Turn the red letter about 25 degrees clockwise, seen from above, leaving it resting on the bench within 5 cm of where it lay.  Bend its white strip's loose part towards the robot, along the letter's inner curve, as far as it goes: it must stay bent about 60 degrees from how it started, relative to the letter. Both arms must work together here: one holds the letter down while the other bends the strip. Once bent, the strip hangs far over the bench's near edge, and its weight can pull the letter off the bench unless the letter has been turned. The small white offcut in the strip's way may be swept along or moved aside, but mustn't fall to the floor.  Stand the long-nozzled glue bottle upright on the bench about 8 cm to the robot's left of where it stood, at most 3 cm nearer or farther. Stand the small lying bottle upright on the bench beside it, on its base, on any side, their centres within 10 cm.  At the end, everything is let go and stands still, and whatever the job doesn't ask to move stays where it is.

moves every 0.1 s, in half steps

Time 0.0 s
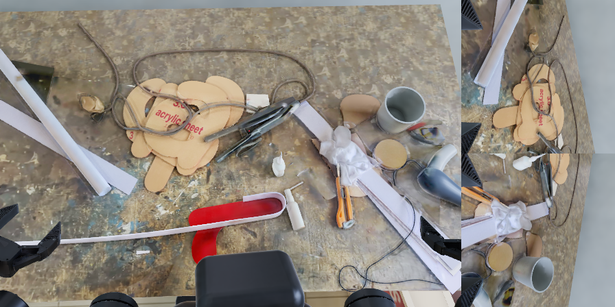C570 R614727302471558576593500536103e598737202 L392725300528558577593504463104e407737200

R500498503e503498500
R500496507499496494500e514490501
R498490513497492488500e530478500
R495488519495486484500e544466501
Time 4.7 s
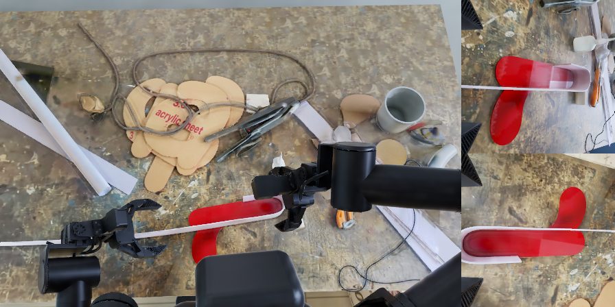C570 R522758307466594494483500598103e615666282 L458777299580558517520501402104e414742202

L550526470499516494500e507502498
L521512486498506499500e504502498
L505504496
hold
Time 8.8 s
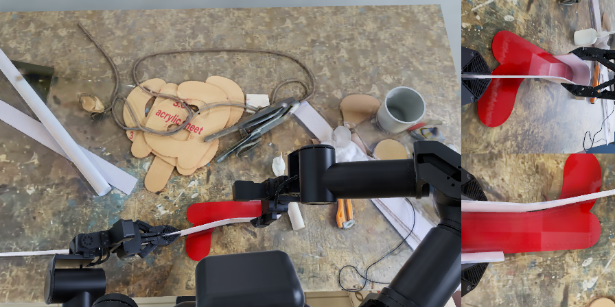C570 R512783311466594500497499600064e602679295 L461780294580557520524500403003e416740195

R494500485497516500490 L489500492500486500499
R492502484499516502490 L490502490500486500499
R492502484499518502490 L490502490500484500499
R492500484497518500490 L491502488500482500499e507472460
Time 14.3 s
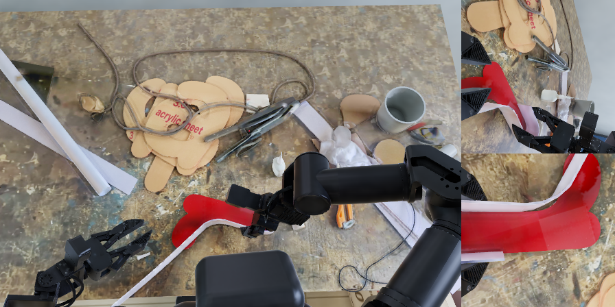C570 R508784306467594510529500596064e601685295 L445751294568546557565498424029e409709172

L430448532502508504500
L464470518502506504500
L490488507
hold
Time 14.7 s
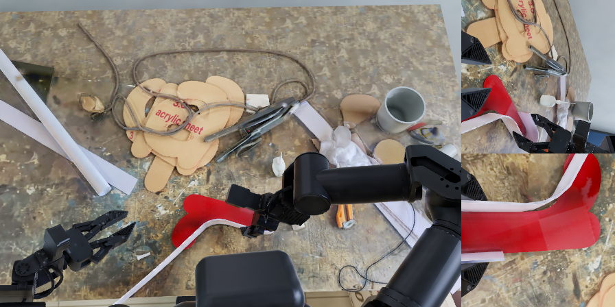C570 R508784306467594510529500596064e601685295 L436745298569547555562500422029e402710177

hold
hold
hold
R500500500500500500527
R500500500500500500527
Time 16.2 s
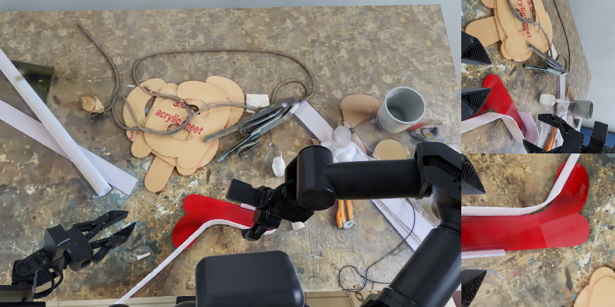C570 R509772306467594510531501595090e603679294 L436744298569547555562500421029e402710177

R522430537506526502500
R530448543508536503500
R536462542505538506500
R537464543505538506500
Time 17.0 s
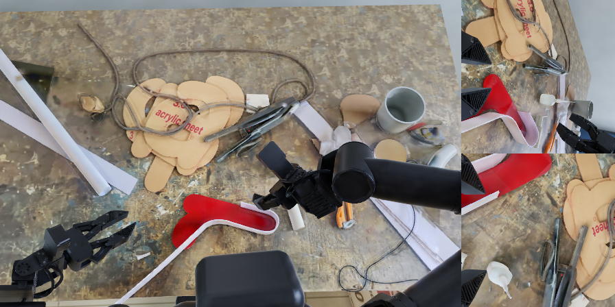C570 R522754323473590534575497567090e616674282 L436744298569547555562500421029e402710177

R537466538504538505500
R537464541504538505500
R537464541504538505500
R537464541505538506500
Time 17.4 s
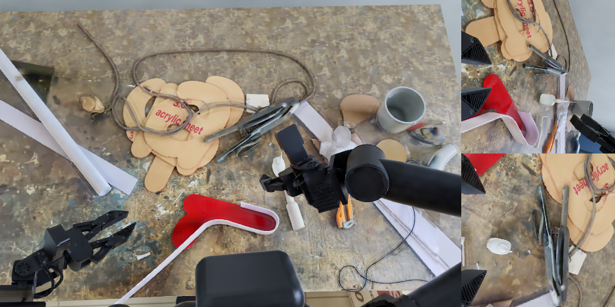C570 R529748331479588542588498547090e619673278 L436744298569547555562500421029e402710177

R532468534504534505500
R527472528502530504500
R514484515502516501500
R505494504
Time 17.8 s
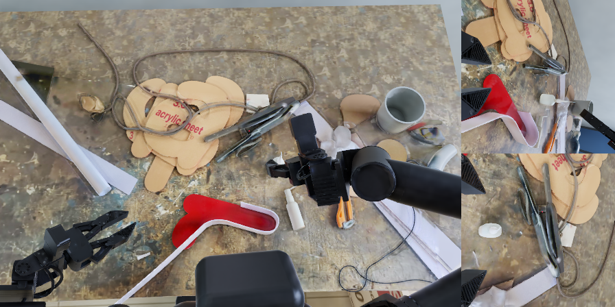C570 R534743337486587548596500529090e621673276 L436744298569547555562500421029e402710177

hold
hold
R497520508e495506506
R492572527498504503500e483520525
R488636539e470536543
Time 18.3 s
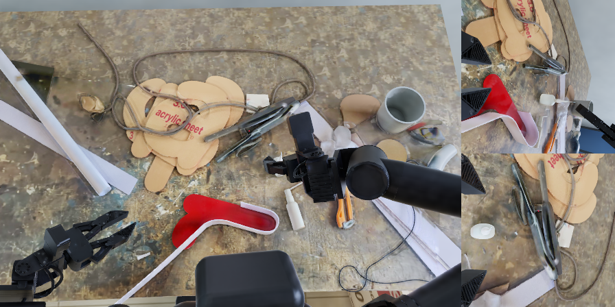C570 R533751342485586549596501527090e619675278 L436744298569547555562500421029e402710177

R493678530494498498500e460550553
R493674512496494495500e459552547
R496624499498494496500e471540531
R498560489e488520513
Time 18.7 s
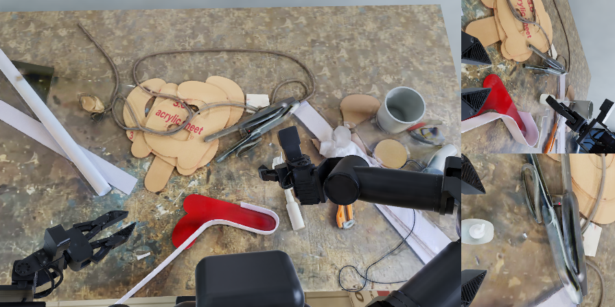C570 R531778345485586548595500531090e613683286 L436744298569547555562500421029e402710177

R501516496
hold
hold
hold
R499500502500500500460
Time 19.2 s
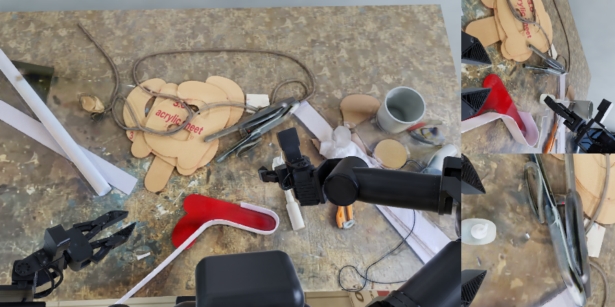C570 R531779345485586548595500531087e613684286 L436744298569547555562500421029e402710177

R500500500500500500460
R500500500500500500460
R500500500500500500460
R500500500500500500460
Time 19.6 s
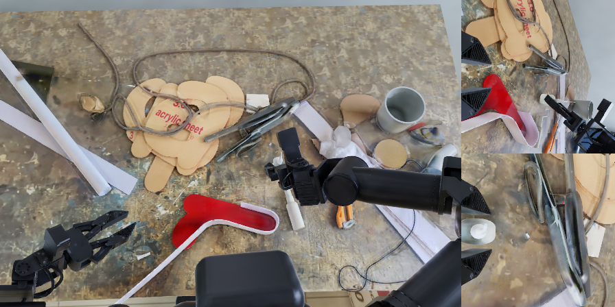C570 R531779345485586548595500531043e612684286 L436744298569547555562500421029e402710177

R500500500500500500460
R500500500500500500470
R500500500500500500470
R500500500500500500470
R480478500
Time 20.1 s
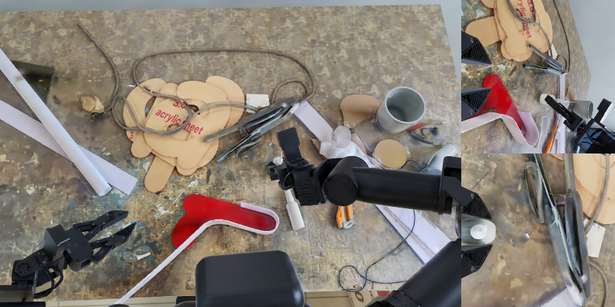C570 R531778345485587548595500530031e612683286 L436744298569547555562500421029e402710177

R457456500
R450462503
R460482503
R471498498
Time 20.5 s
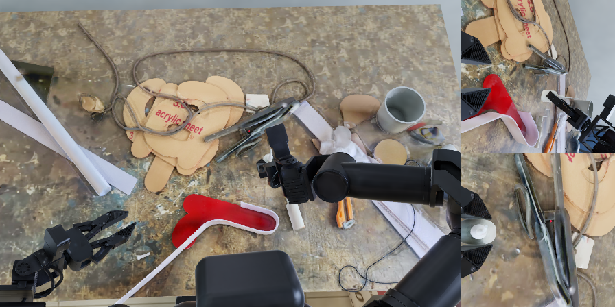C570 R524773345485586548595500531031e608682290 L436744298569547555562500421029e402710177

R471498498
R473498499
R474498498
R478500499
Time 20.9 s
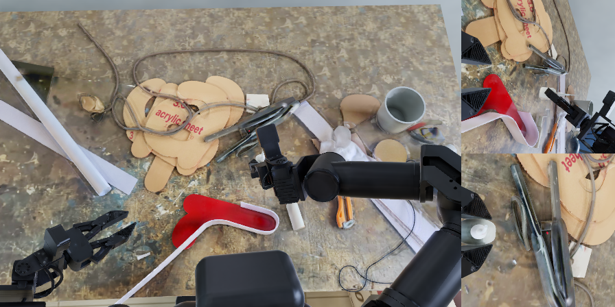C570 R518773345485586548595500531031e604682293 L436744298569547555562500421029e402710177

R481500498
R486498499
R488504499
R490508500
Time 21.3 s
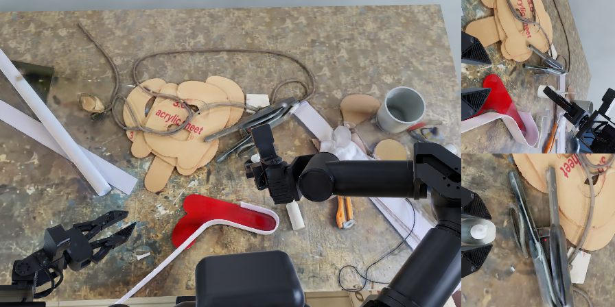C570 R515773345484586548595500531031e602683295 L436744298569547555562500421029e402710177

R493512500
R493510500
R496510499
R496508499
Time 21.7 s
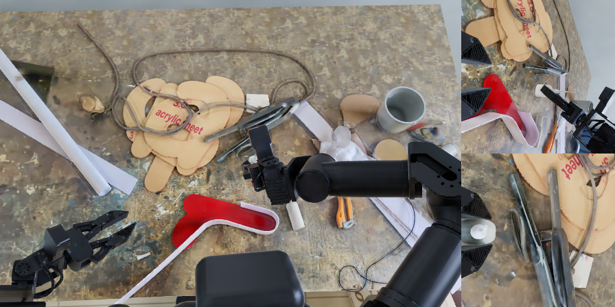C570 R513775344484586548595500531031e601684296 L436744298569547555562500421029e402710177

R497508500
R496508502
R497508500
R497506500
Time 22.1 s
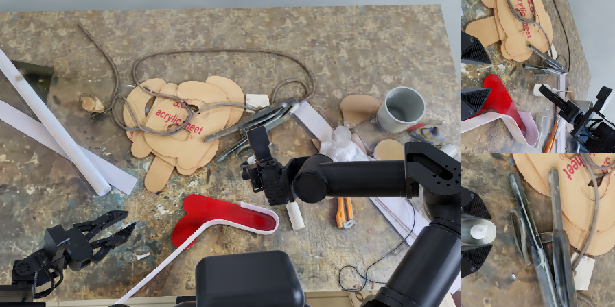C570 R513776345484586548595500531031e600685296 L436744298569547555562500421029e402710177

R497504500
R497504500
R497504500
R499504502
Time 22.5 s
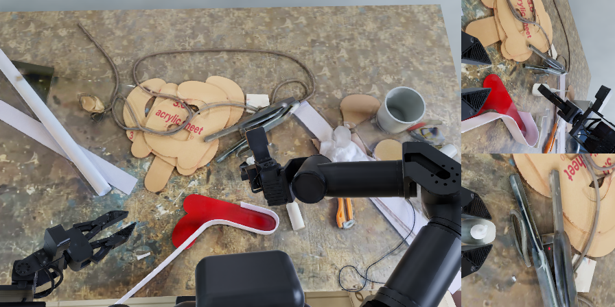C570 R512777344484587548595500531031e599686296 L436744298569547555562500421029e402710177

R499504502
R499504502
R497506500
R497506500
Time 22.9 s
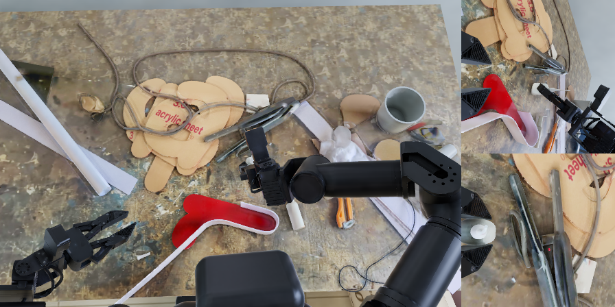C570 R512778345484586548595500531031e598686297 L436744298569547555562500421029e402710177

R498506499
R497504500
hold
hold
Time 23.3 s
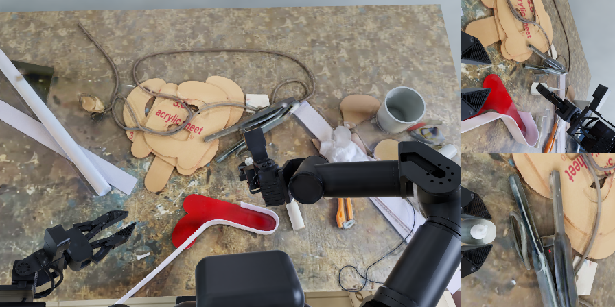C570 R511779345484586548595500531031e598687297 L436744298569547555562500421029e402710177

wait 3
R501502498500500500523
R501502498500500500523
R501500498498500499521
R502498501500500500510
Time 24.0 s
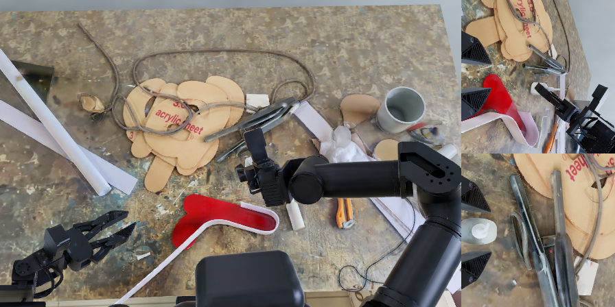C570 R511779344485587548595500531050e598687297 L436744298569547555562500421029e402710177

hold
hold
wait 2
R505484484494502498500
R510470467490504497500
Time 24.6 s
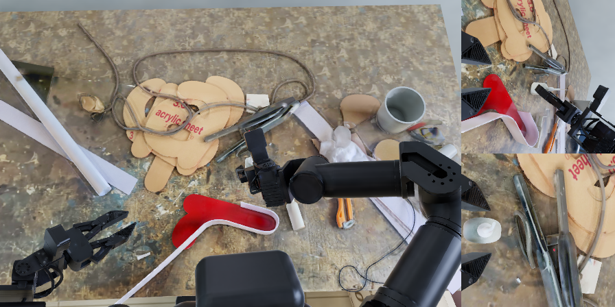C570 R512778343486587546595500530053e598686297 L436744298569547555562500421029e402710177

R513450452485506496500
R518440443481508495500
R515442451484506495500
R512452461488504496500
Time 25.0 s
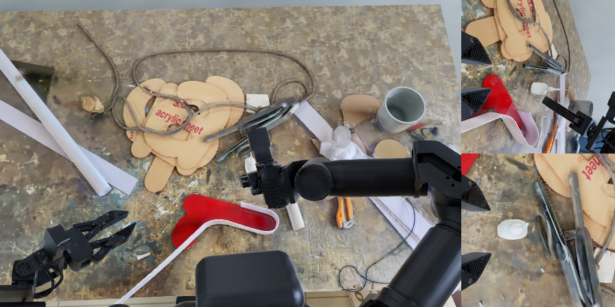C570 R515768332491593535597500525053e601680295 L436744298569547555562500421029e402710177

R506474479494502498500
R502490494
hold
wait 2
R516504492494500498500e506496495
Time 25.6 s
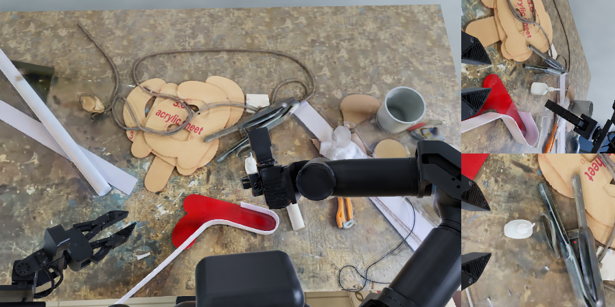C570 R516765330492594534597500525053e602678295 L436744298569547555562500421029e402710177

R552514474482500491500e519492485
R592520452466502485500e535488474
R610514435459504484500e542486464
R602500429458504489500e545486461
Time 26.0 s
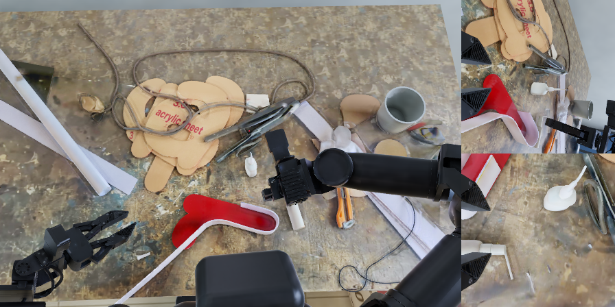C570 R533768318501600509597497525053e609676289 L436744298569547555562500421029e402710177

R578490434464502495500e538490463
R547488458477500500500e527494475
R521494486492500501500e512496487
R505498496
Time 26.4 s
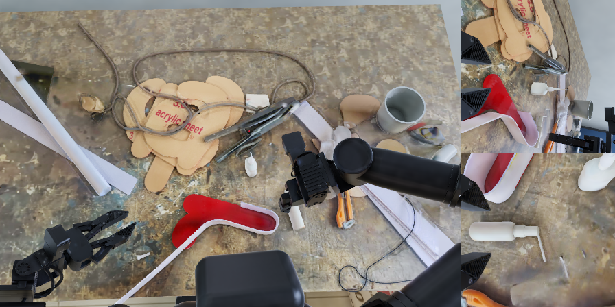C570 R542767310502600495597499525053e613675285 L436744298569547555562500421029e402710177

R498500499
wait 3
R500512500494500501500e492502507
R498542503486500499500e472508527
R501574506478500496500e449514547
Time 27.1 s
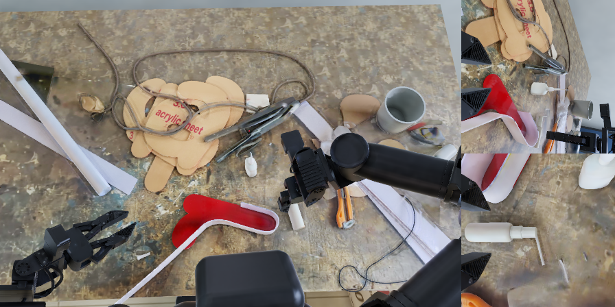C570 R541772311501599489597501525053e610676288 L436744298569547555562500421029e402710177

R505592504476500492500e435520556
R510586503477500490500e435522549
R509558502485500494500e453516532
R504526501494502495500e479508514
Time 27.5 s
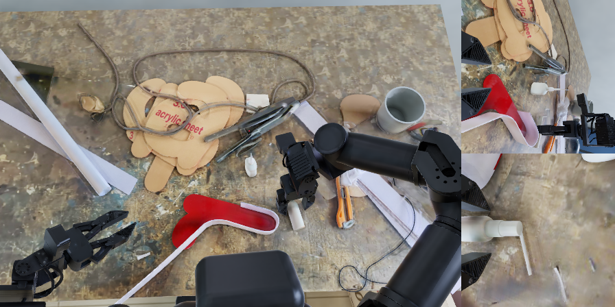C570 R542786312506597477597500525053e600679296 L436744298569547555562500421029e402710177

R501506498
hold
hold
hold
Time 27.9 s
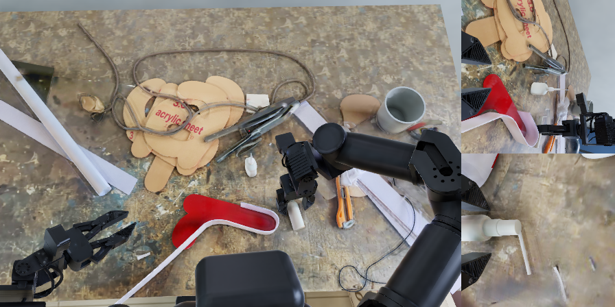C570 R542786312506597477597500524053e599679297 L436744298569547555562500421029e402710177

R500500497500498500460
R501500498500498500460
R500500500500500500460
R502502501500500500470
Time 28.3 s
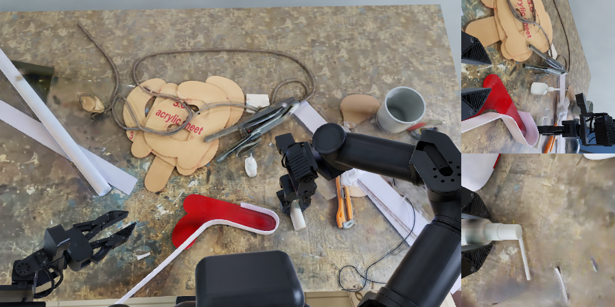C570 R542786312506597476597500525031e600679296 L436744298569547555562500421029e402710177

R502502501500500500470
R502500501500500500470
R499470502510500503490
R500442503521500506490
R501452506516498505490
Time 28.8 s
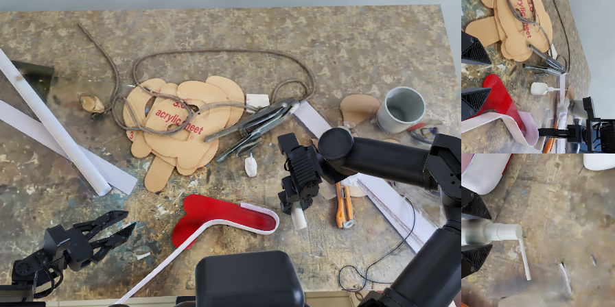C570 R542781311505598482597500524031e604676293 L436744298569547555562500421029e402710177

R501480506506498502490
R502498504
R502500504
R502500504
R502500504
R502500504
R502500504
hold
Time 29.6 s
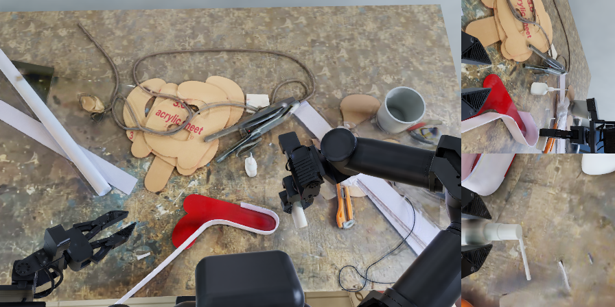C570 R542779312504599485597500525031e606675292 L436744298569547555562500421029e402710177

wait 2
R494492511508498506490
R489484522519494512490
R483476530527490518490
R477472533530488520490
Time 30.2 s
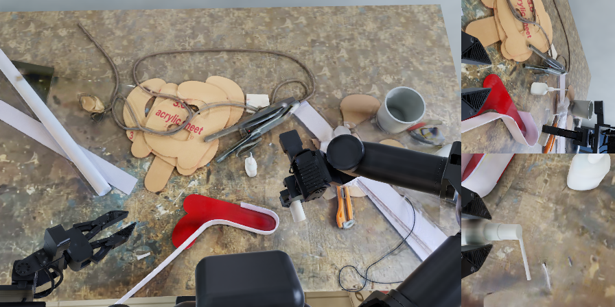C570 R541777316498600497595503530031e609675289 L436744298569547555562500421029e402710177

R478470536530488520490
R477470533531488521490
R479470534531488521490
R479472531529488522490
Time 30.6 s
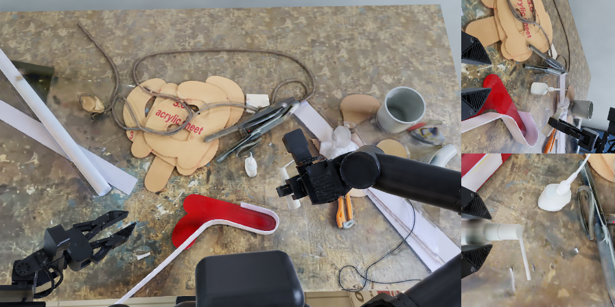C570 R536770325481596521590509542031e618676280 L436744298569547555562500421029e402710177

R482480527525490519490
R484488521522492517490
R485492516519494515490
R489496514522492517490
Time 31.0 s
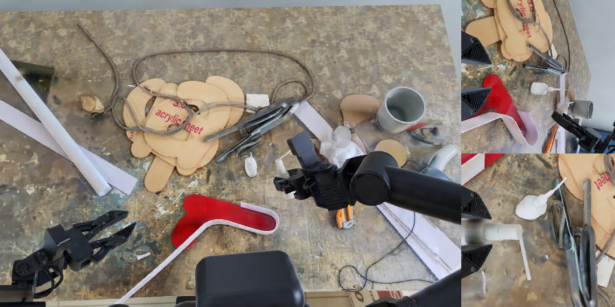C570 R533767330470589534587511549031e622678274 L436744298569547555562500421029e402710177

R490498513527488521490
R494506505527490521490
R493510502527490521490
R492512501527488521490
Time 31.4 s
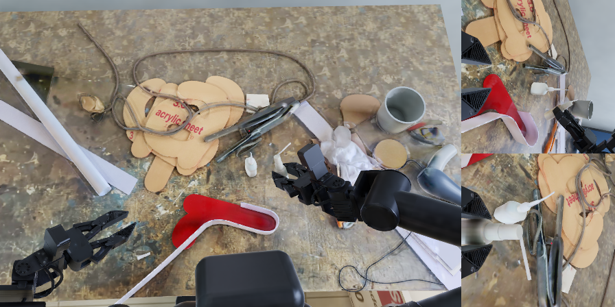C570 R530766335454574550580510559031e628683264 L436744298569547555562500421029e402710177

R493514502527488521490
R495516504525490519490
R496520505524490518490
R500518500513494512490
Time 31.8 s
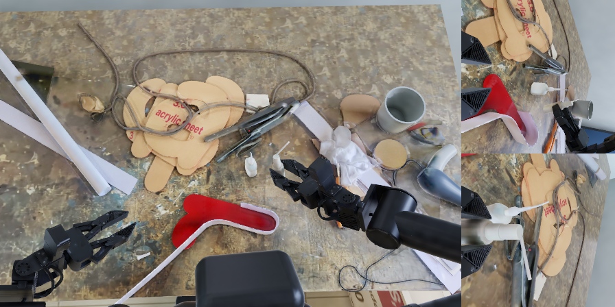C570 R528767338439553559573507568032e630689259 L436744298569547555562500421029e402710177

R501520498512494511490
R494508505519492515490
R496516502516494512490
R497518500514492511490
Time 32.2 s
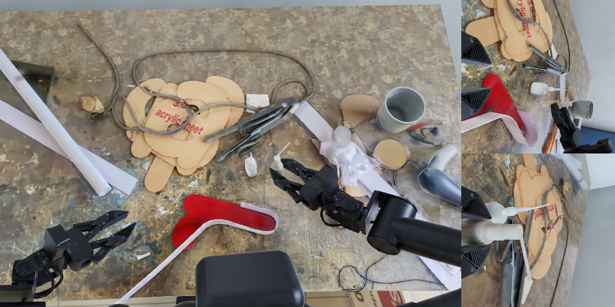C570 R527767339432539562568504573032e628693260 L436744298569547555562500421029e402710177

R496514502516492512490
R498514503517494510490
R496514499510494507490
R500514497
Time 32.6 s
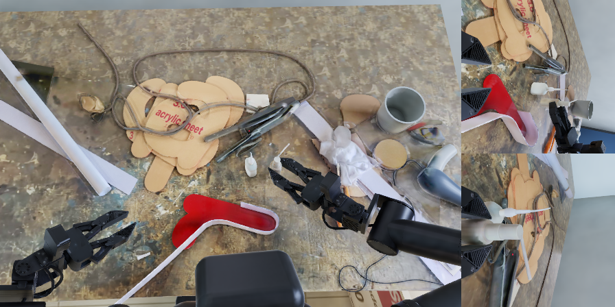C570 R527769340427529562565501576032e626698264 L436744298569547555562500421029e402710177

R498510499502500501490
R498508499
R498510499502498501490
R500508500
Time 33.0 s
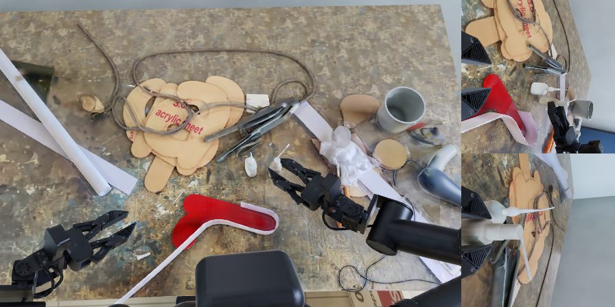C570 R527770341427527562565500576032e625699264 L436744298569547555562500421029e402710177

R498508499
R497504498500500503490
R497504498
R498506499502500501490
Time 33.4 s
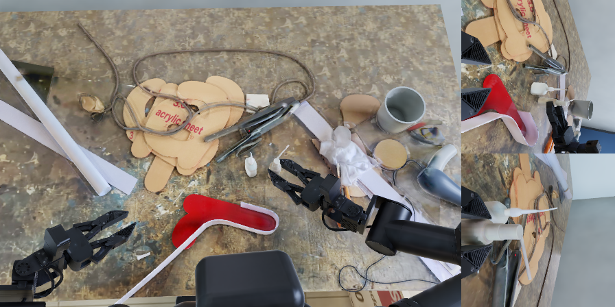C570 R526771341426526562565501576032e624700265 L436744298569547555562500421029e402710177

R500506500
R500506500502498501490
R498504499
R498504499
